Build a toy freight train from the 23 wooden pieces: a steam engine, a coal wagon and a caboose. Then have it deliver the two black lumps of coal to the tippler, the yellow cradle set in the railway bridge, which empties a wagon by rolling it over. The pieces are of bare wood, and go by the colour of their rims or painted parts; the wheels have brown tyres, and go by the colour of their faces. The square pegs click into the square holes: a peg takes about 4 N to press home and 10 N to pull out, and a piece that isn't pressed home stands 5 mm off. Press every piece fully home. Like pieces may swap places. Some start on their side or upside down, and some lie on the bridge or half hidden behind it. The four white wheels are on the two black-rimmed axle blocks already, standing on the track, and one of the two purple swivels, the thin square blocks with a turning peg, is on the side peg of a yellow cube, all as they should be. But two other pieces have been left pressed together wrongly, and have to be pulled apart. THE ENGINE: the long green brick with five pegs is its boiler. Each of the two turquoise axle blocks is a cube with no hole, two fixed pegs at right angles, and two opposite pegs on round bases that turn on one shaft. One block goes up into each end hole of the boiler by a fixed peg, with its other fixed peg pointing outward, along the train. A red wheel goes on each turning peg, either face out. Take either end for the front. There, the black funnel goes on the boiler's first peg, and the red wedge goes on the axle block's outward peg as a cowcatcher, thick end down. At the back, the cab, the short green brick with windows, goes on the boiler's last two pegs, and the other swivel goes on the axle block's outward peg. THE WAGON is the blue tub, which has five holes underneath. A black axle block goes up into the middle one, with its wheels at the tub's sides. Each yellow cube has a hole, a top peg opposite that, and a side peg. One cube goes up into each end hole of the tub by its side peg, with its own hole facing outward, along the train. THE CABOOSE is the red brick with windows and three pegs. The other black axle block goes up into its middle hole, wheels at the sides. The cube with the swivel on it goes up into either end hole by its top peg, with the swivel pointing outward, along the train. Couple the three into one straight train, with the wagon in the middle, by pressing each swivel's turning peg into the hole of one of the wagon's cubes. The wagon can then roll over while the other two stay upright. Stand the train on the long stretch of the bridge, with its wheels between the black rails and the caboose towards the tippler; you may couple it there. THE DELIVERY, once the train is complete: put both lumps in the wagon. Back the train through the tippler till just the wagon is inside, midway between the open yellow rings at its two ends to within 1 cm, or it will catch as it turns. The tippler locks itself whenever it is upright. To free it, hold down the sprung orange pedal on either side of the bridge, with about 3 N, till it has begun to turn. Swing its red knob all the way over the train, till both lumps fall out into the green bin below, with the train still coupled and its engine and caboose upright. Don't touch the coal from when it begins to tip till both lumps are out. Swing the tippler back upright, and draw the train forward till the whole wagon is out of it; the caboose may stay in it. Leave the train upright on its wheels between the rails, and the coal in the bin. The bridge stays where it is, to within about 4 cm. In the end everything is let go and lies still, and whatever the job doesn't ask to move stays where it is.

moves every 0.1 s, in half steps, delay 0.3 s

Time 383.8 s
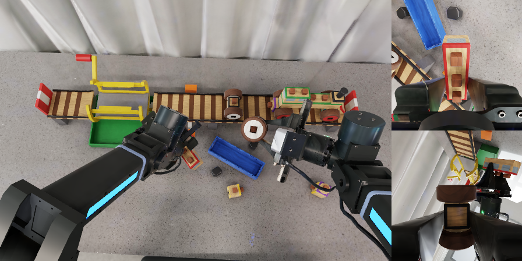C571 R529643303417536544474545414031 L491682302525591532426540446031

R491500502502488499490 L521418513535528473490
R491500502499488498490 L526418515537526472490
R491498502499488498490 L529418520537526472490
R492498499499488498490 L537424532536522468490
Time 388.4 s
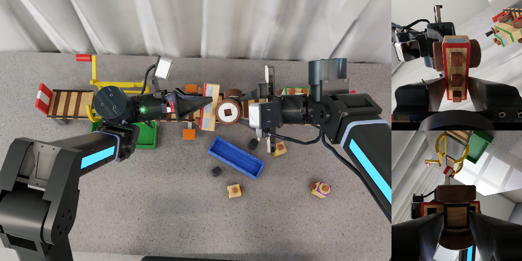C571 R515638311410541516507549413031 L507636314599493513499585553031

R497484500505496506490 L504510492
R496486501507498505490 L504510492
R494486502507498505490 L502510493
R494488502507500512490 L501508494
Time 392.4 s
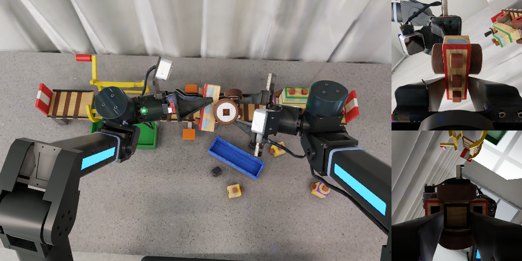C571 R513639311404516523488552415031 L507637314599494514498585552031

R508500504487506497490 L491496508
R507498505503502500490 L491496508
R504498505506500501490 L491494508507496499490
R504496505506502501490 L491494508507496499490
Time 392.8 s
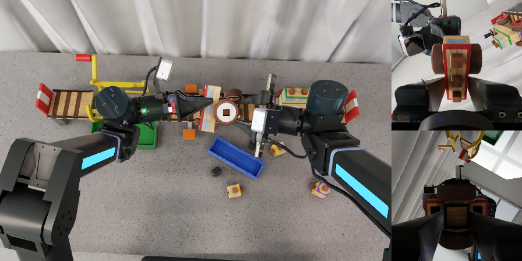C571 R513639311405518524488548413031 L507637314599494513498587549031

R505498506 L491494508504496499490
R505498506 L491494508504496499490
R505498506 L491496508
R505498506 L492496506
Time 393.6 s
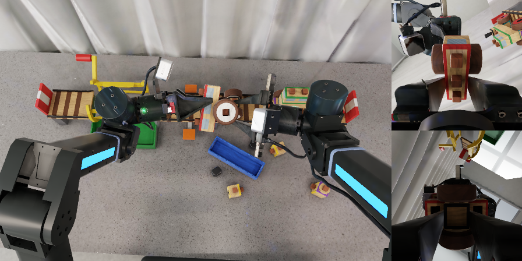C571 R513639311404518523488550414031 L507637314599494513499586551031

R501500502500500500490 L498500501
R499500498 L502500499500500500490
R499498498500500500516
R500500500500500500516
R499500498500500500514
R496500498 L506500498
R496498498 L507500496
R496498498 L506500498
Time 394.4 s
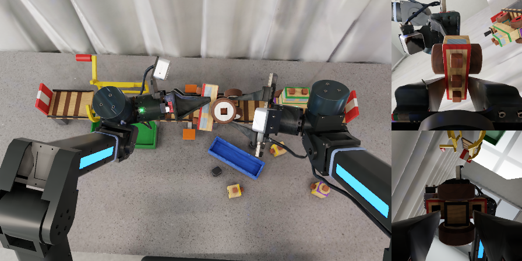C571 R514639311405517524487549414045 L506637315599494514498586552031

hold
hold
hold
R520496496
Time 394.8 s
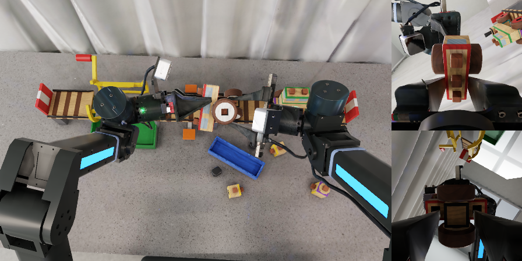C571 R513639311404517524488549414046 L507637314599494514498586552031

R539494491
R554500484497500500500
R557508478494500499500
R558526473490500498500 L505504496508500501490
R558538470490502498500 L511506491520500502490
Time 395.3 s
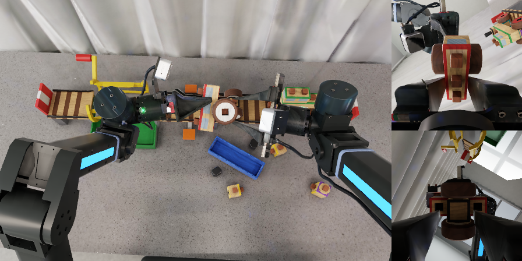C571 R518638311405518525487550414046 L507637314599494514498586551031

R540528477492502499500 L508506491520500502490
R539532475492504499500 L509506490523500502490
R544540471489504499500 L508508491527500501490
R542540473487504500500 L511510491525500502490
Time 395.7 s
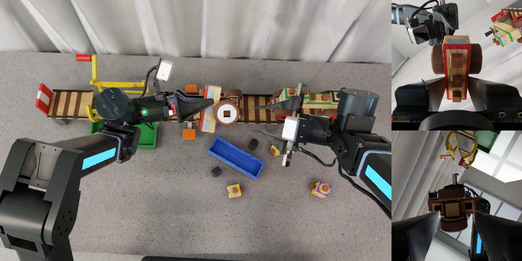C571 R529642307406521527485546412046 L508637313599493513498583556031

R541542471487506500500 L512510490528500503490
R547542472490506500500 L514510488533500502490
R541536474490506500500 L511510488528500503490
R539536472487506500500 L511510488531500503490
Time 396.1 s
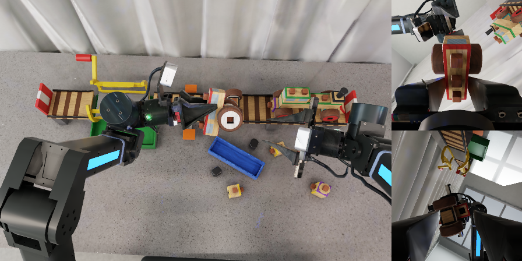C571 R536649304408525529482540410046 L509637312599493512498575566031

R547542472489506499500 L513510487535500502490
R539538475489506499500 L511508488530500501490
R539536472489506499500 L513510487531500503490
R544540471489508499500 L513510487534500503490
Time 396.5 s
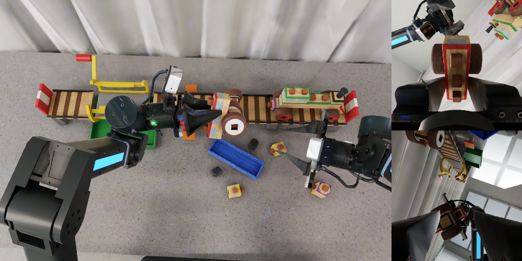C571 R546657299410528532478535409046 L512639309599492510497561579031

R538536474489506499500 L512510490528500503490
R535536473489506499500 L512512490531500503490
R541538471486506499500 L513512487535500502490
R536534475487506500500 L511512488528500503490
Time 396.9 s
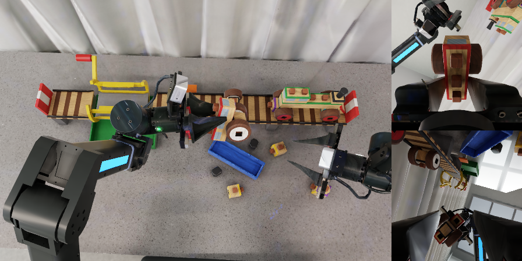C571 R555664295412532535473529408046 L515640307599491508497545589031

R537534472487506500500 L511510488530500501490
R543538470487508500500 L511512488534498503490
R537534472487506500500 L511512488528500503490
R537534472487506500500 L512512490528500503490
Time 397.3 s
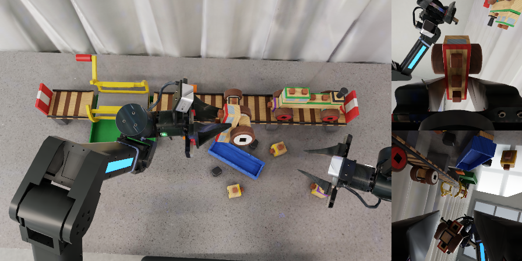C571 R562671292414536537470524408046 L517641305599491505497528596031

R541538471486506502500 L514512488531500503490
R538534471486508502500 L512512490528500503490
R537534469486506502500 L511512488527500504490
R541540468484508503500 L511514488528500503490
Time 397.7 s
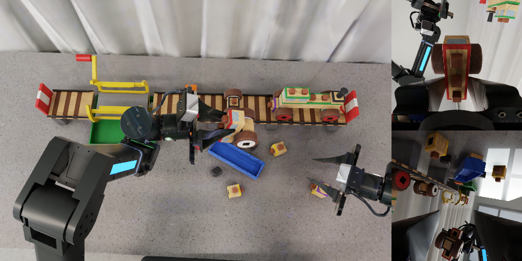C571 R571678288417540539466519408046 L519642303600492504497509600031

R537538469484508503500 L511514488525500502490
R537536469486508502500 L512510490527500501490
R537536469486506502500 L511512491525500502490
R537536469486506502500 L509512490524500504490
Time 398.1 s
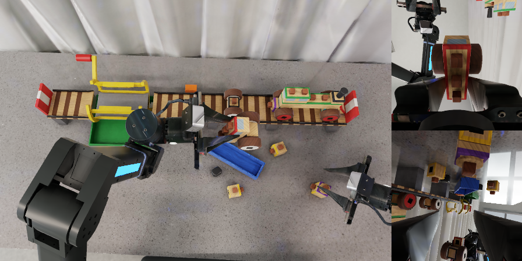C571 R580686283420544540461513409046 L522643301600492502498491600031

R527530473487506503500 L508512491521500503490
R518524477488504505500 L506510492518498503490
R512520480489504506500 L506506495516498500490
R509516482492504506500 L505504496511500501490
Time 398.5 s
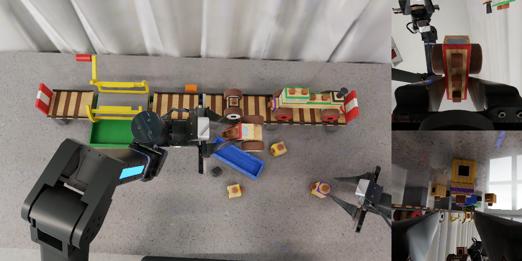C571 R589693279423549541457508410046 L524645299600493500498476597031

R503512485492504506500 L503504497511500501490
R498506488494502505500 L502506499
R494506492494502505500 L502506496506500501490
R492510494494502505500 L503506495507500502490
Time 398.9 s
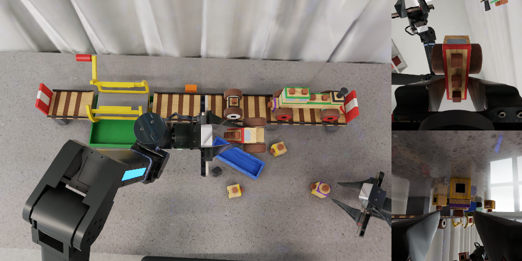C571 R592697277424551541455505411046 L525645298600494500498468595031

R492514494494502505500 L505506493510500502490
R491514495494502505500 L505506493511500501490
R491512495495502507500 L505506496511500501490
R491506495495502507500 L503504497506500501490
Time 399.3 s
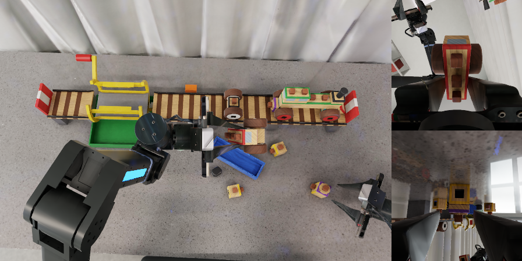C571 R593700277425552541454503411046 L526646297600494500498462593031

R489500493495502507500 L500504497
R491498495497502505500 L499504498
R491496495497502505500 L499504498
R493496495497500505500 L499504498
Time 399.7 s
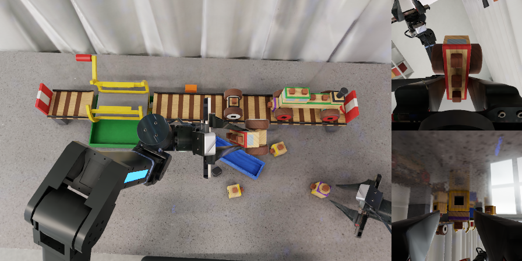C571 R593702277425552541453503412046 L526646297600495499498457590031

R493494495497500505500
R493496495
R493498495
hold
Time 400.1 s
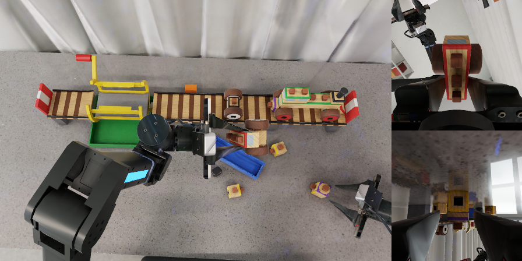C571 R593702276425552541453502412046 L526646296600495499498457590031

hold
hold
hold
R488508507
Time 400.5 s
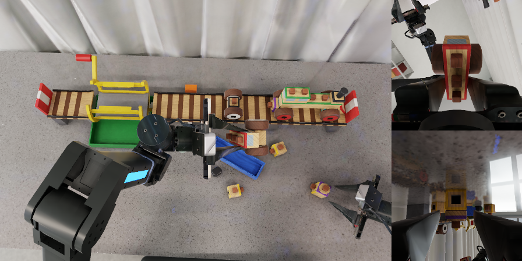C571 R592702276424552540453500412046 L526646296600495499498457590031

R477514514
R479516515
R484512516
R489510515
R489510515
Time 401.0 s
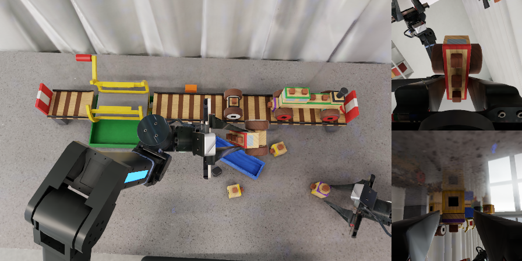C571 R589703277424551539454499411046 L526647296600495499498458591031

R490510513
R493506511
R492506512
R491506510
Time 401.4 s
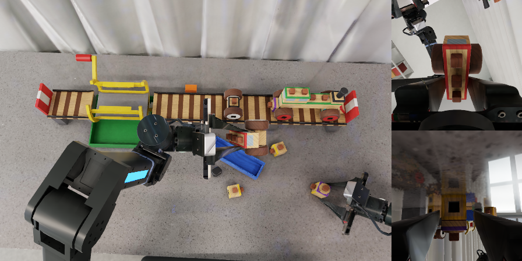C571 R587705278424552539454499411046 L526647296600495499498457590031

R492506509
R498502507
R501500507
R499500506503502500460
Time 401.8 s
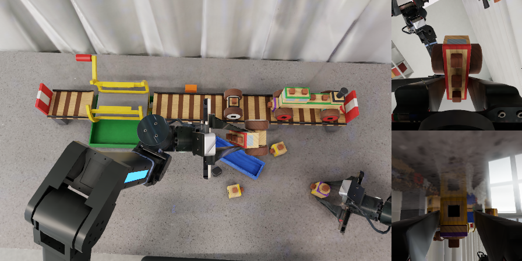C571 R585706279424552539454499411046 L526647296600495499498457590031

R499500506503502500460
R501500504503502500468
R501500504503502500470
R500500503503502500470
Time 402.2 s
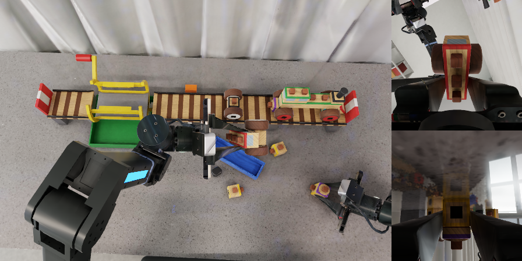C571 R584707279424552540453499412032 L526647296600495499498457590031

R501500502500500500470
hold
hold
R497500497
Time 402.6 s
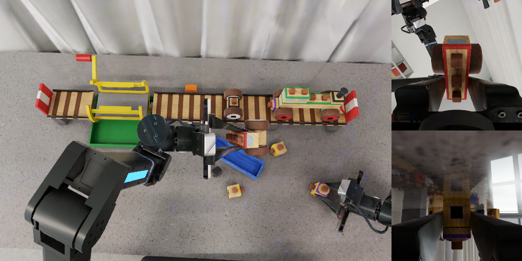C571 R584707280424551541452500412031 L526647296600495499498457590031

hold
hold
hold
R497478500
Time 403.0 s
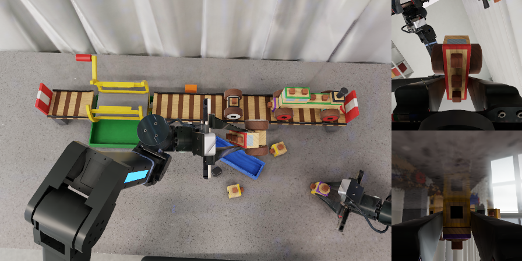C571 R585707280424551541452500412031 L526647296600495499498457590031

R498456501
R491434508504498499490
R483426511507496499490
R482446510506496501490
R479446515508496501490
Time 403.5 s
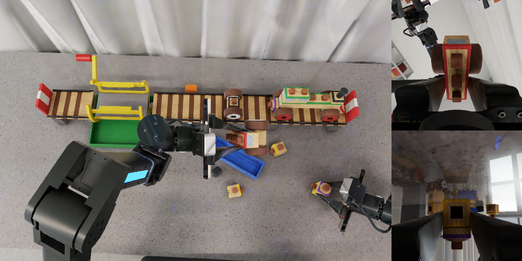C571 R584703280424551540453499412031 L526647296600495499498457590031

R472440516512494498490
R467428520513492500490
R465430521513492500490
R463430521513492500490
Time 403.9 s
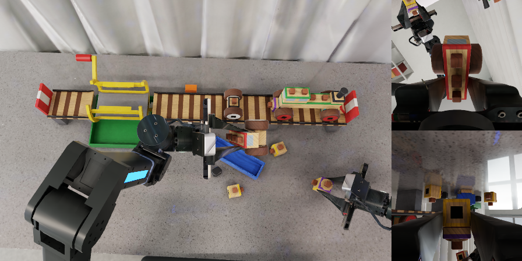C571 R580691281423551539457503410031 L526647296600495499498457590031

R461428522514492501490
R476450515510496502490
R473452515510496502490
R467444517512494498490
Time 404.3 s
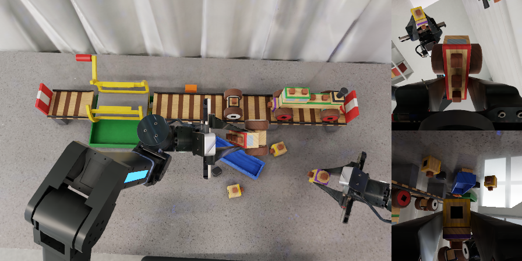C571 R573679285421550537463511408031 L526647296600495499498457590031

R460428523514490498490
R476450518511496501490
R470456517511494501490
R463450521513492500490
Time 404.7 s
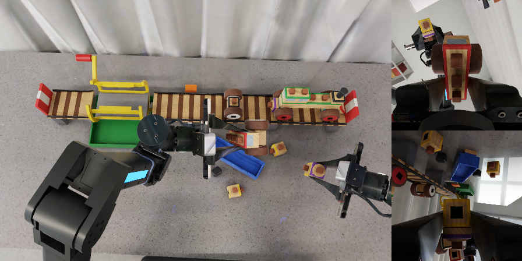C571 R568671286420548536468515407031 L526647296600495499498457590031

R451436528520488499490
R471456521514494501490
R468458521514494501490
R458452525517490499490
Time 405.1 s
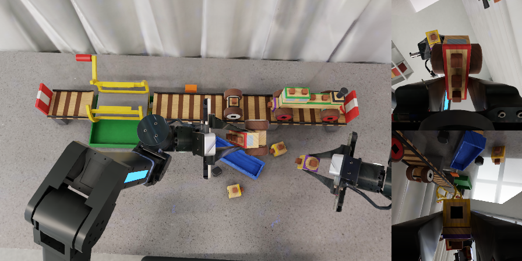C571 R560661289418547533475522406031 L526647296600495499498457590031

R446442529522486498490
R469460523516494500490
R474466519511496501490
R471466519513494500490
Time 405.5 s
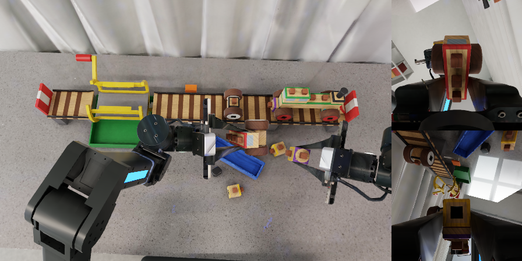C571 R553655291417546531481528406031 L526647296600495499498457590031

R466462518514492501490
R474466519514494501490
R486474514511498501490
R486476512510498502490
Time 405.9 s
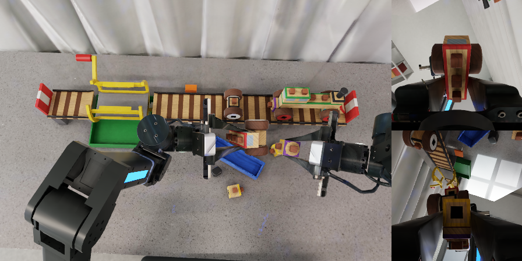C571 R545649294415545528487534407031 L526647296600495499498457590031

R485478510510500502490
R484480508507498502490
R485480510508498501490
R486480509508498501490
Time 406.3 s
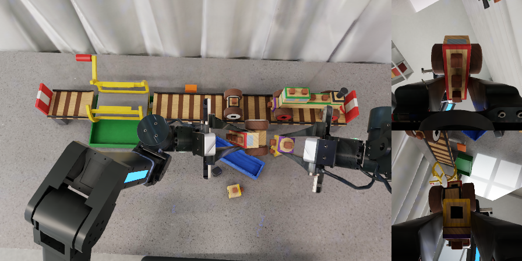C571 R542646295415544528489537408031 L526647296600495499498457590031

R486480509508500501490
R489484509507500502490
R494488508507500502490
R499490508507500502490
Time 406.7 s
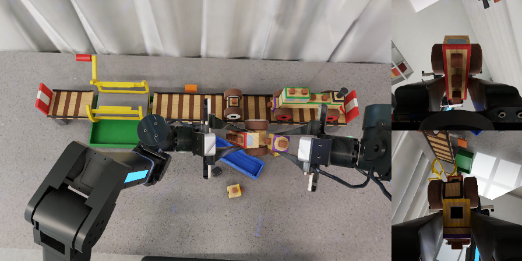C571 R539644295414544527490538408031 L526647296600495499498457590031

R499488508508500501490
R499488508508500501490
R501488507506500501490
R499490506
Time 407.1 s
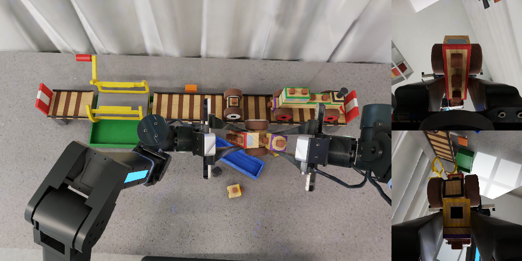C571 R538644295414543527490538408031 L526647296600495499498457591031

R500492503
hold
hold
hold
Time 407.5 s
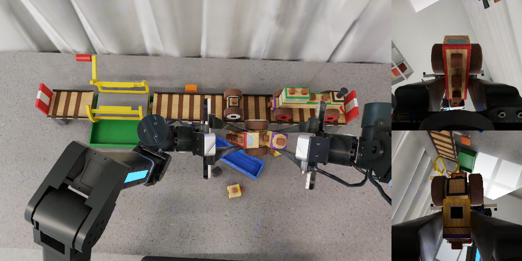C571 R538643296414543528490540409031 L526647296600495499498457591031

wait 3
R490508500502502499490 L501500502
R481514503503506497490
R481512505502506496490
R488508510
R491504508
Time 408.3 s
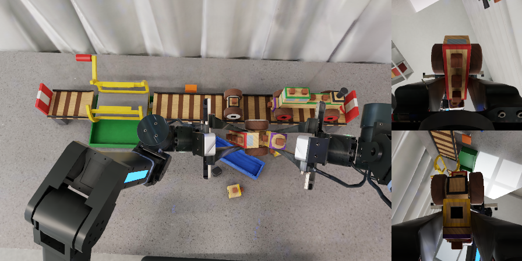C571 R537643296414542529489541409031 L526647296600495499498458591031

R490504503
R490502503
R490502500
R491504495 L503498497
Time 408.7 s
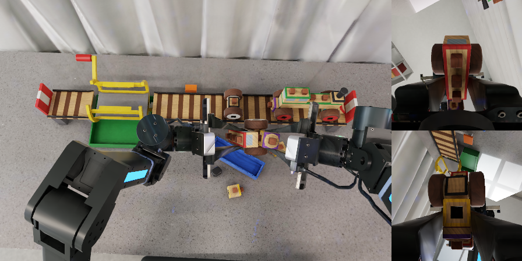C571 R534644297415543531488541410031 L526647297600495500498458591031

R491506489 L502498499
R490506488
R490504488497496503490 L501496504502498499490
R493496488 L499498506
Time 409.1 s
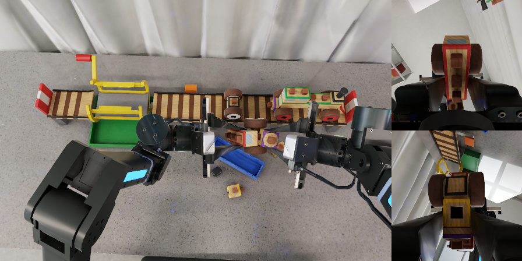C571 R534644297416544533487542410031 L526647297600495500498458591031

R494492487498496504490 L499500508
R493490488499496506490 L498500510500494500490
R492488491499496506490 L496502514498492501490
R492490491499496506490 L494504515497492500490
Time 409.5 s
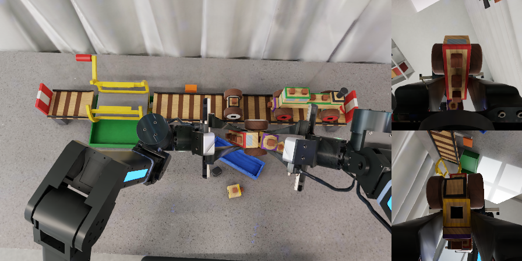C571 R534644296417545532487541410031 L526647296600495498499457590031

R494492492499496506490 L494504515497492500490
R492492494500490510490 L494502515497492500490
R489492496502484512490 L494502515497492500490
R489496496503480516490 L496502514497492500490
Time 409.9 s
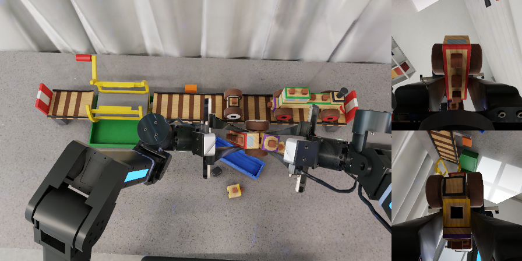C571 R534644296417545532487541410031 L526646296600495497500457590031

R489496499503478519490 L496502511498492501490
R490496498504476520490 L496502508
R489498496504476520490 L497502503498498501490
R488496495503478519490 L500500497
